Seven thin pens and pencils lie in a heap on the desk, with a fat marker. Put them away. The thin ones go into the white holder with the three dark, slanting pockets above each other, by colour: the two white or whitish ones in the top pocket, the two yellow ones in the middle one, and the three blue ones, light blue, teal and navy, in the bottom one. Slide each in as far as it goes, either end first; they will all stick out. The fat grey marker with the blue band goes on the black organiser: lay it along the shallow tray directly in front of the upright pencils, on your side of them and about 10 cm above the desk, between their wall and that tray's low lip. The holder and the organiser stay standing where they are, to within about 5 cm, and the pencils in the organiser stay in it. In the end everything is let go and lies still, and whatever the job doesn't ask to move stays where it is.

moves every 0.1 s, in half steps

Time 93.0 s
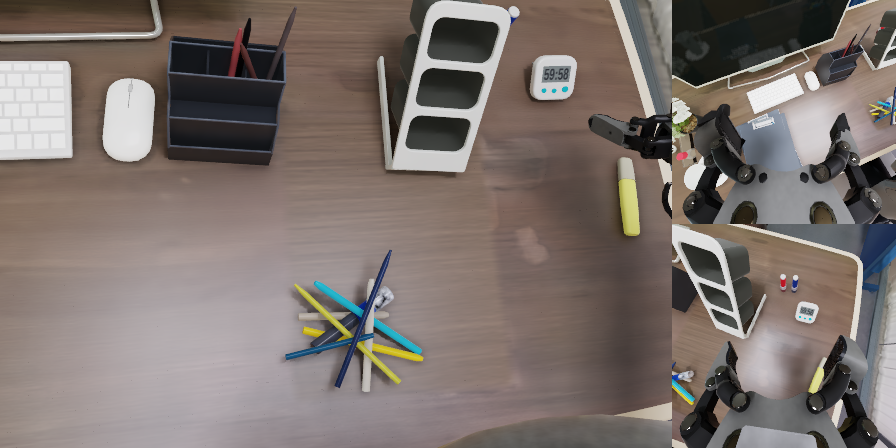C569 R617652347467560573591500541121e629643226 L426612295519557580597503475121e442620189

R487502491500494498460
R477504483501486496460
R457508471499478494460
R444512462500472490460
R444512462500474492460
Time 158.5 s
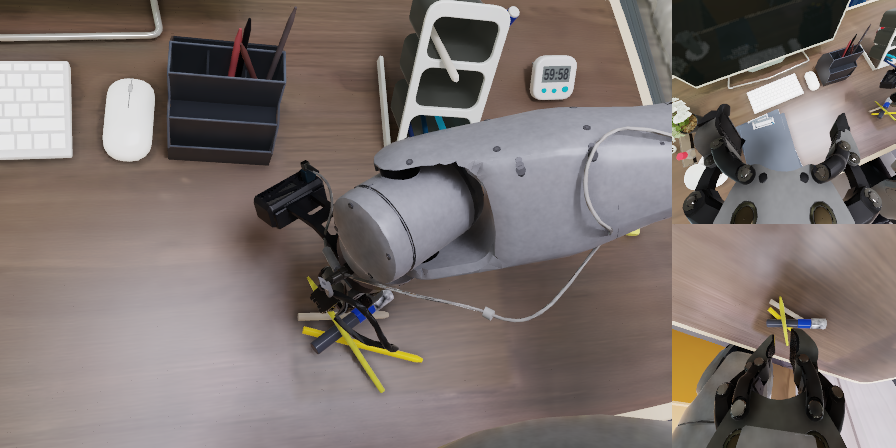C569 R537682288500600493579505561020e608580298 L426612295519557580597503475121e442620189

R494506499508488489500e447468500
R496502499505494497500e471474500
R501500506
R504500503
hold
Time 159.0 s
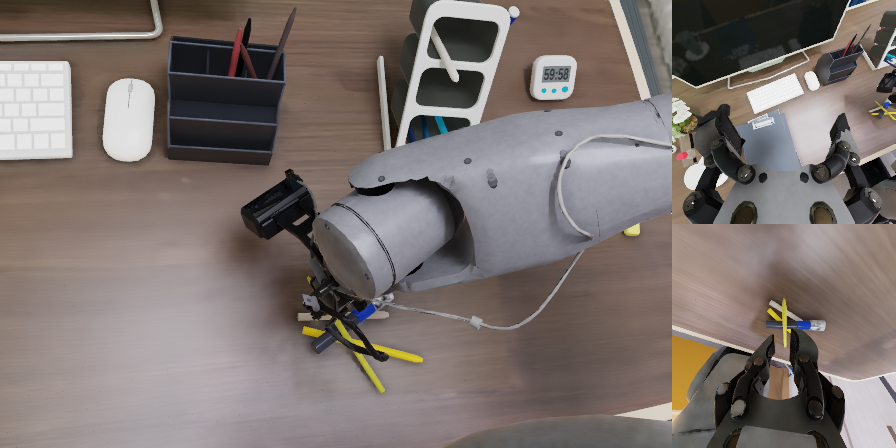C569 R536682288503600496576501565020e602577298 L426612295519557580597503475121e442620189

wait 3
R500512500
R500522500
R500538498
R499548496e476520495
R501544496e476514495
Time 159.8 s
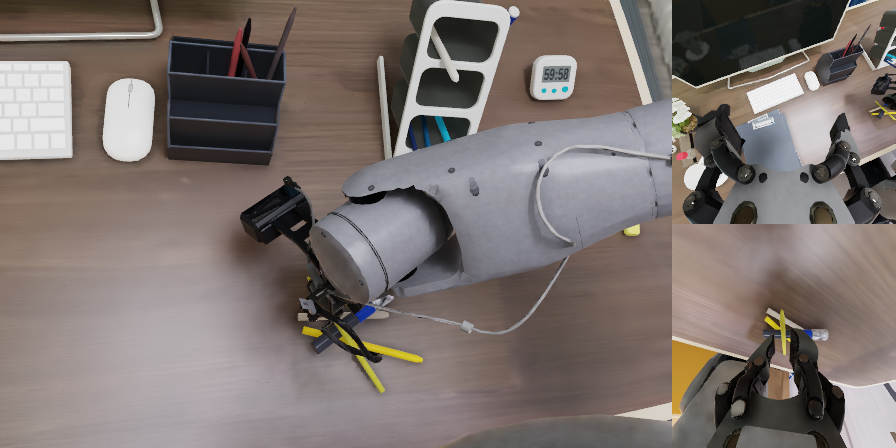C569 R536690289502600496577501564020e600580298 L426612295519557580597503475121e442620189

R502534498
R500522498
R499514496
R498508498500498498480
R498504498500498498480e488494500
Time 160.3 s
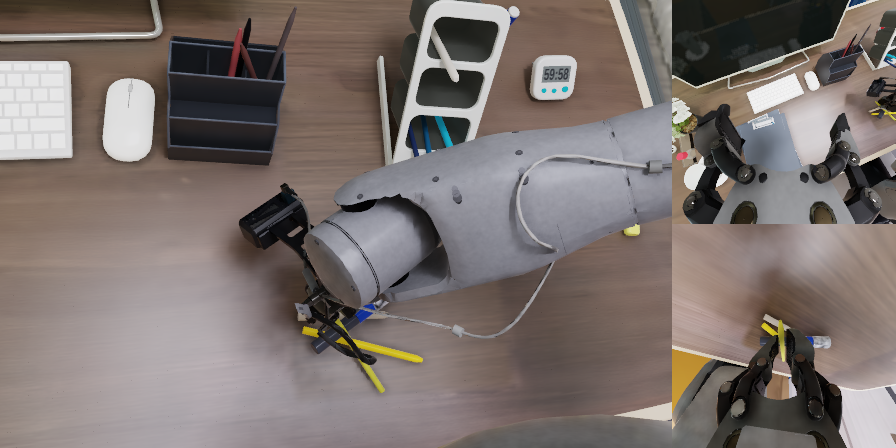C569 R537694289503600496576500564010e598582298 L426612295519557580597503475121e442620189

R498502498500500500490
R500500500500500500495
R500500500500500500495
R500500500500500500495
R500494500
R500486500
R502470502502496502495
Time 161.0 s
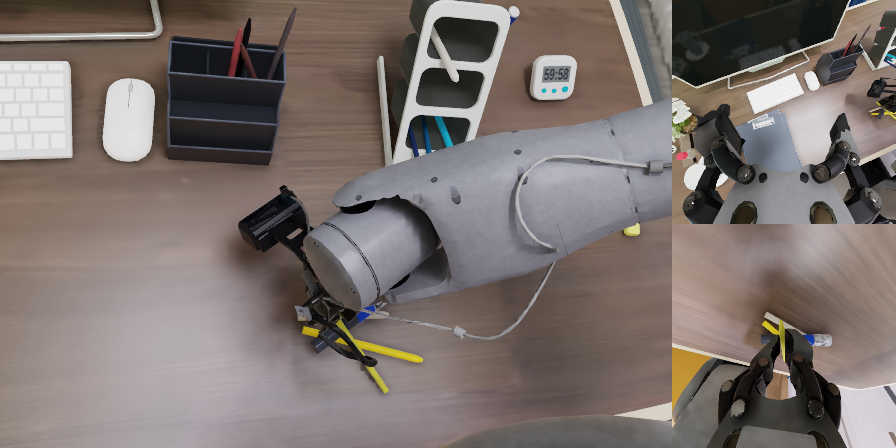C569 R537692288503600496576500565006e598579298 L426612295519557580597503475121e442620189

R503456505504492503495
R512446513509484506495e514434503
R521442518513476509495e524422501
R527456520511480506495
R521470517507486504495
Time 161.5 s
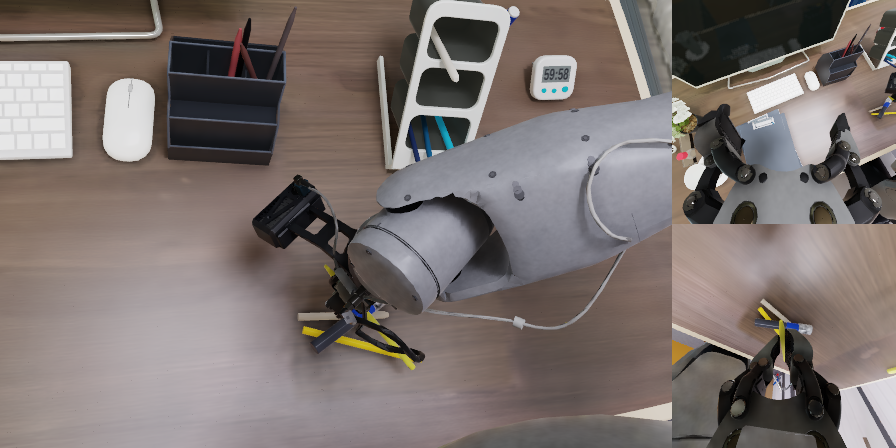C569 R540681291498600503565499576006e602567298 L426612295519557580597503475121e442620189

R513484507504494501495
R505494503
hold
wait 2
R509488506504494503495
R516478513505490505495
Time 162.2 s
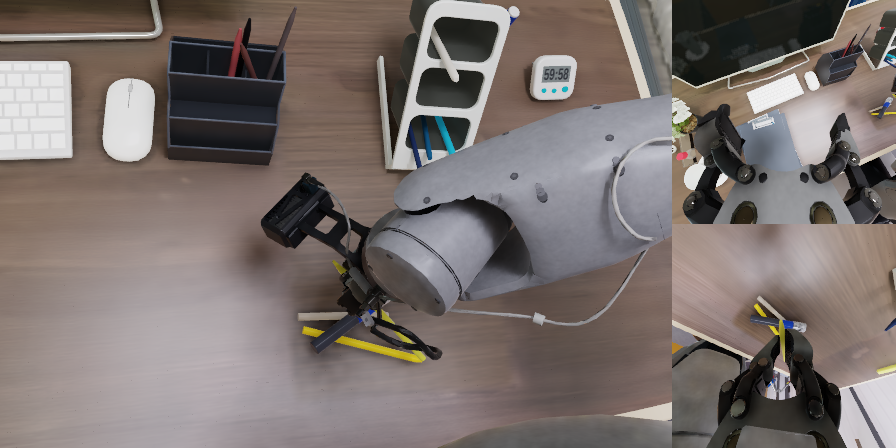C569 R542678292496600506561498579006e605563298 L426612295519557580597503475121e442620189

R530464524511480508495
R538454532516472509495
R544452533516470509495
R540456533516468509495
R539462530516468511495
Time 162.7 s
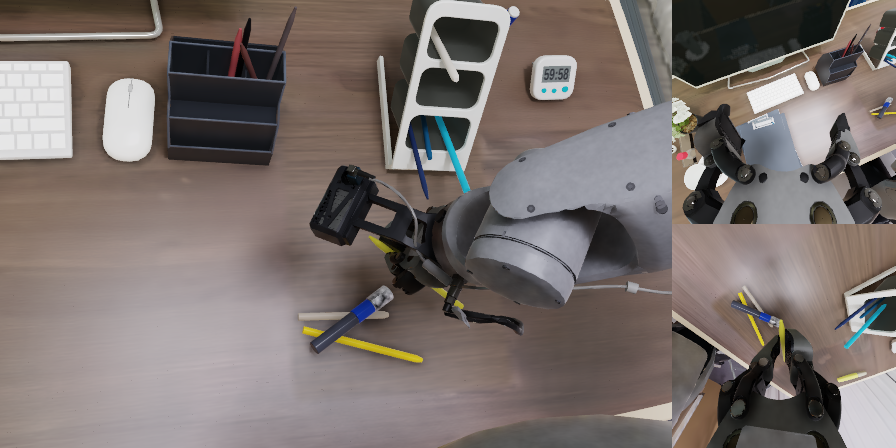C569 R550668299484597516538491592006e617550294 L426612295519557580597503475121e442620189

R537466528516468511495
R536470526516470509495
R534472525516470509495
R530474524516470511495e559480471
R530476524516470511495e561486471
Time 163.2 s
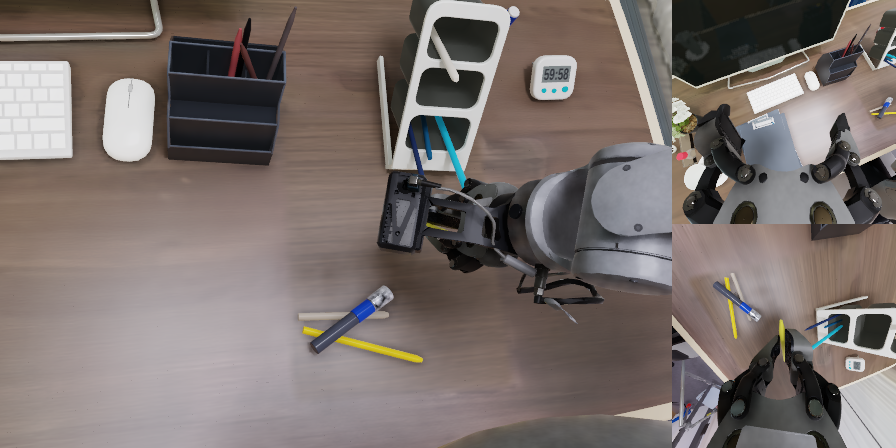C569 R556660305468592523510479597006e630542287 L426612295519557580597503475121e442620189

R528480522516472511495
R528480522516470511495
R524484521516470511495
R522486521516472509495
R521488518514470509495
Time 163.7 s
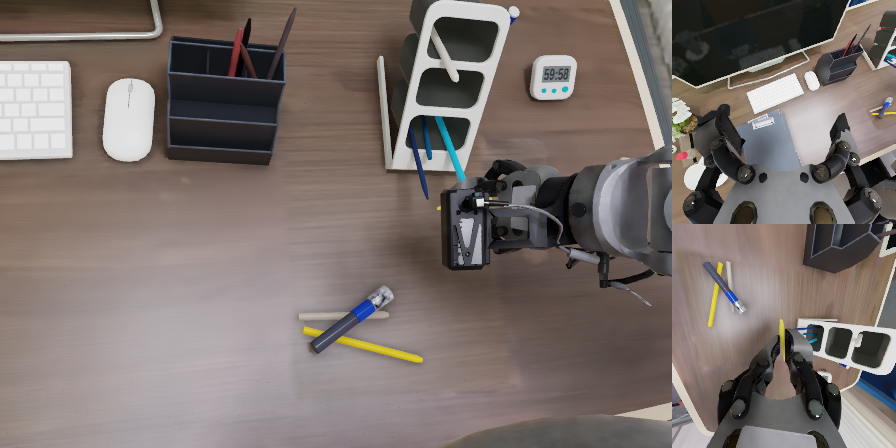C569 R561656309453585525488466593006e639539281 L426612295519557580597503475121e442620189

R518490520516470511495e537506481
R516492520516470511495e536512485
R515494515514470511495
R513494517516470509495
R513496517516470509495
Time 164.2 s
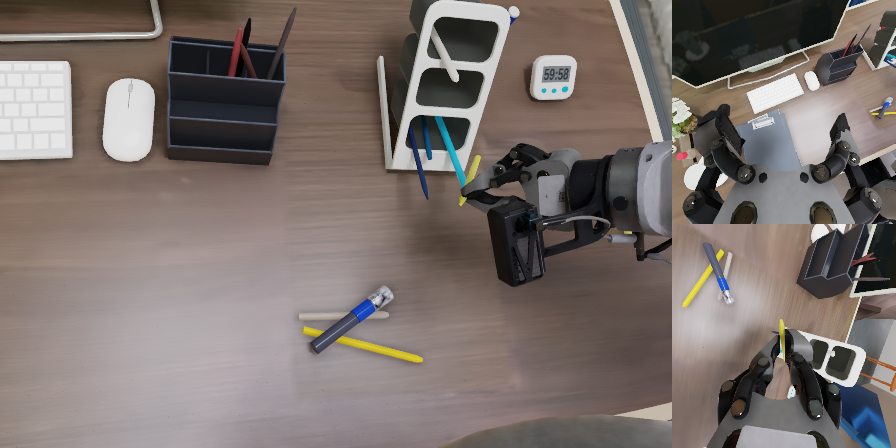C569 R563654312438576520465450579006e646540278 L426612295519557580597503475121e442620189

R511498515516470511495
R511500515516472511495
R512502513514470509495
R509502514514470509495
R507504516516470509495e511530508
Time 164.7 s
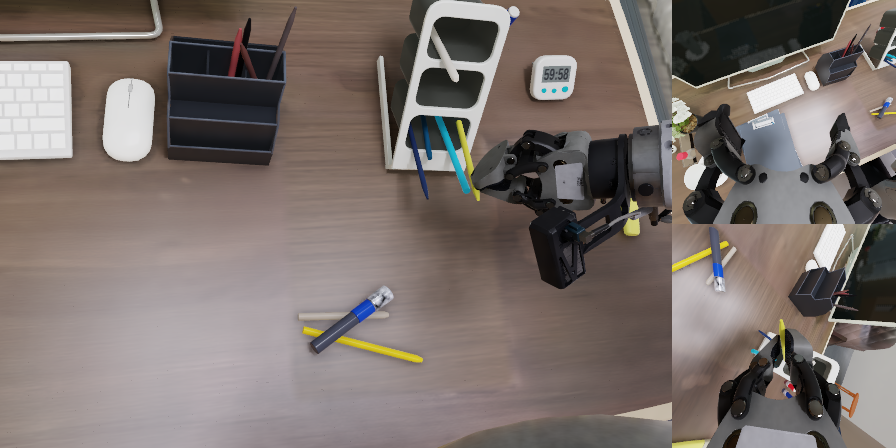C569 R565652315425566509449434556006e647544280 L426612295519557580597503475121e442620189

R507506514516468511495e510532510
R502508521512474511495
R503516527511480506495
R498526538507488504495
R496534548
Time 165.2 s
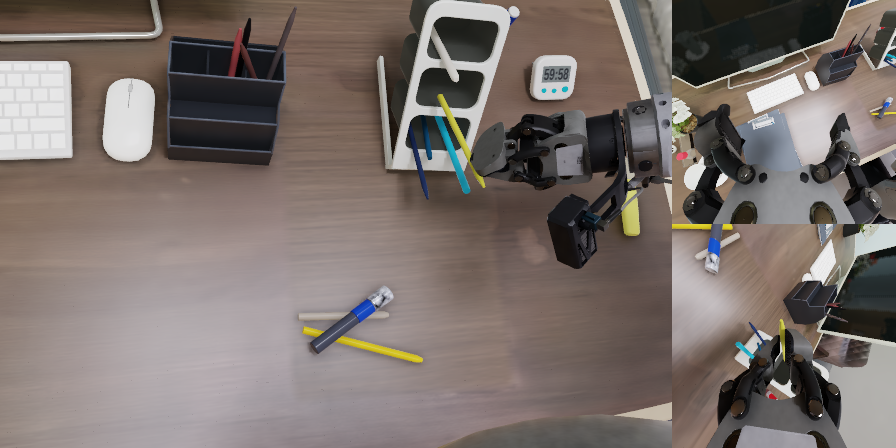C569 R567656322420560501445426539006e646552284 L426612295519557580597503475121e442620189

R494538552
R492538549
R494526531
R493524525
R493524525
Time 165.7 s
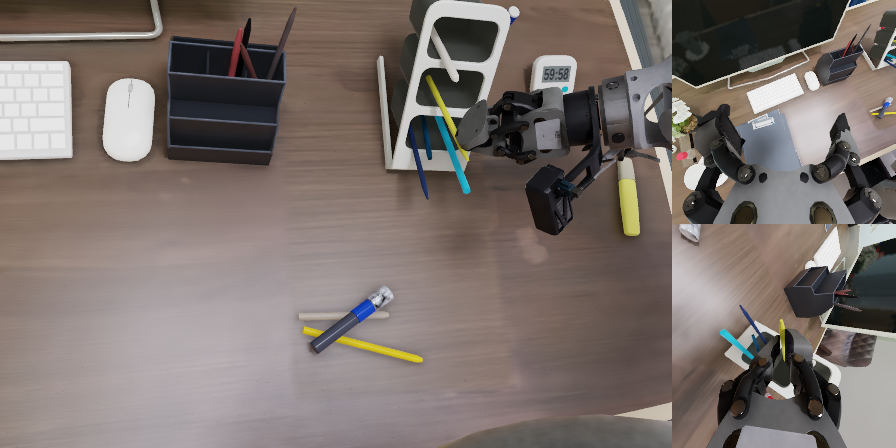C569 R566663332420560501445426539006e641561290 L426612295519557580597503475121e442620189

R493524525e492534511
R494520519e494530509
R494516517
R497514514
R494510511
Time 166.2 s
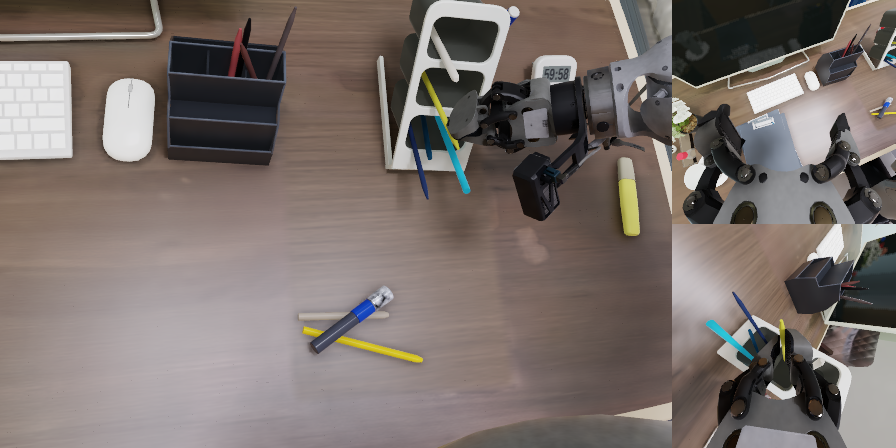C569 R565667336420560501445426539006e638566292 L426612295519557580597503475121e442620189

R496510509
R496510509
R496510509
R494508507
R495504503
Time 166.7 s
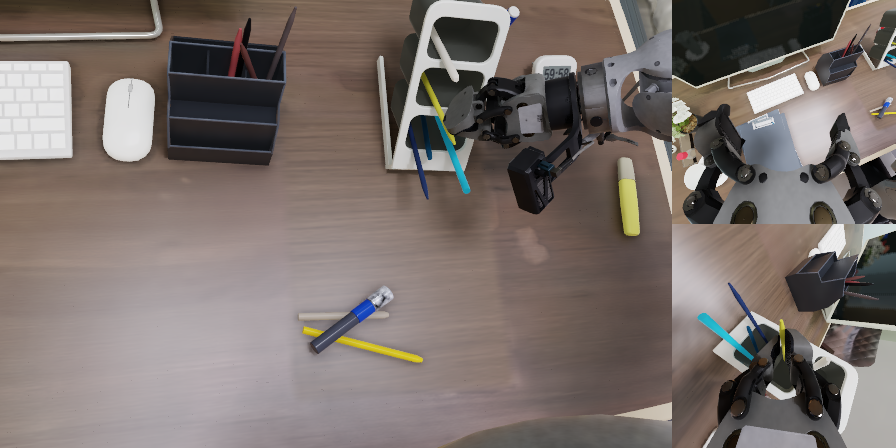C569 R565669339420560501445426539006e637569293 L426612295519557580597503475121e442620189

R496500499
R496500499
R496500499
hold
hold
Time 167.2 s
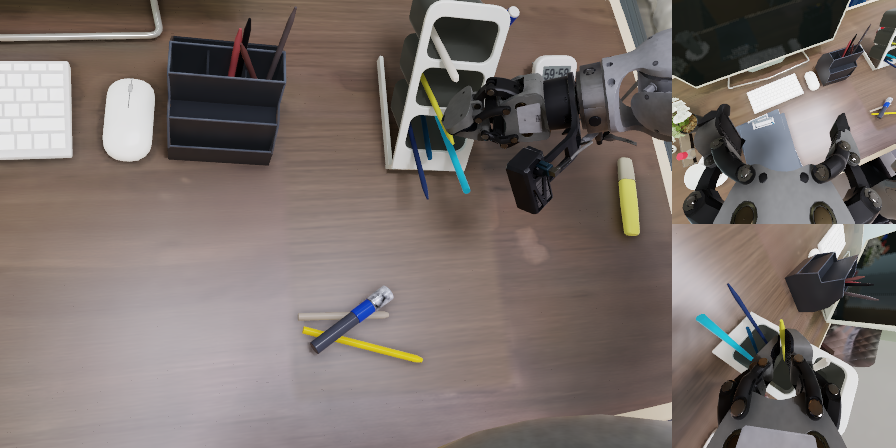C569 R565669339420560501445426539006e637569293 L426612295519557580597503475121e442620189

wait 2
R500500500500500500514
R500500500500500500513
R504494499500500500510
R511490498
R522482492497502495500
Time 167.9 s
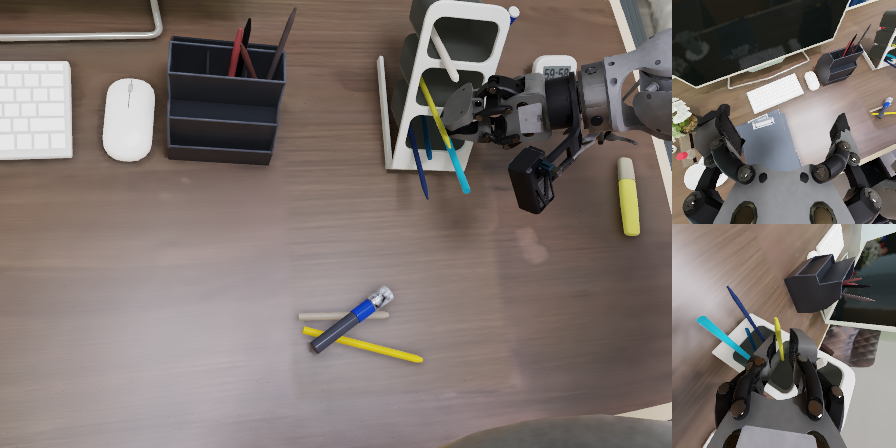C569 R565668338420560500445427540018e637567292 L426612295519557580597503475121e442620189

R535476487496506491500
R535470477493510482515
R534468464489512473515
R517472444488514471509
R505480436488514471500
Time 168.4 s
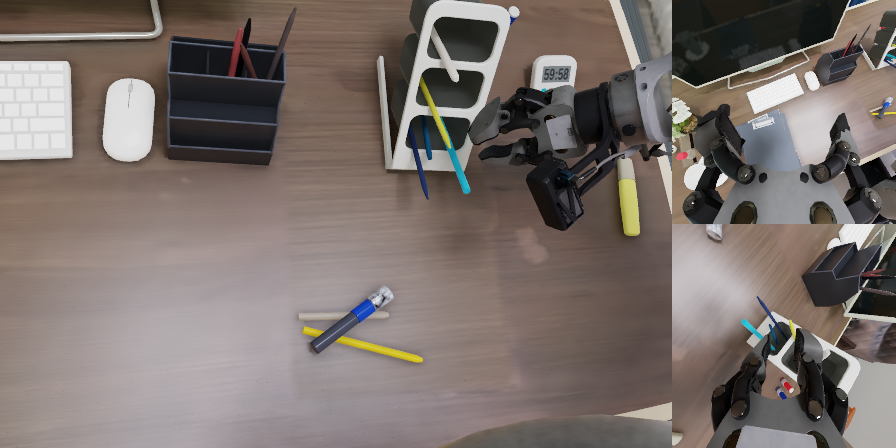C569 R572663328435576502436444553032e641553287 L426612295519557580597503475121e442620189

R499488453491506484500
R486498456493506484500e504480489
R482512445491512476500e495482495
R474504448491508484500
R471512451493506484500
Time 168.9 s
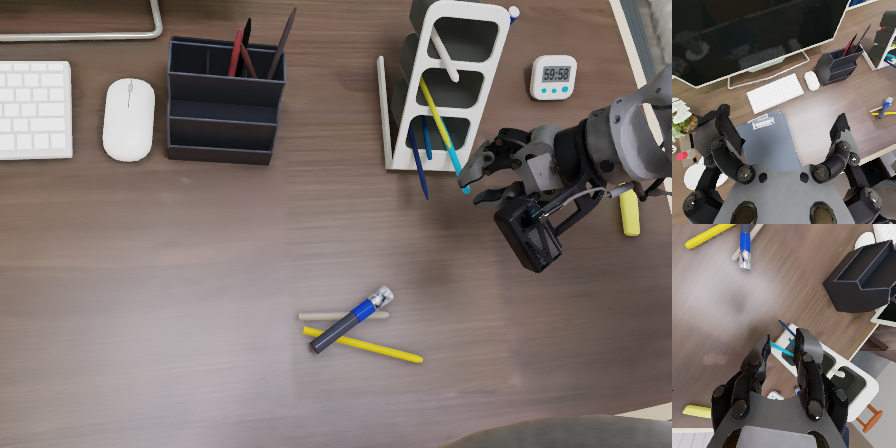C569 R569664317447585500433459562032e640547285 L426612295519557580597503475121e442620189

R470522449492508480500
R464522444489506482500
R464528446489506482500
R464534446489506482500
R461536441489506482500e452524527
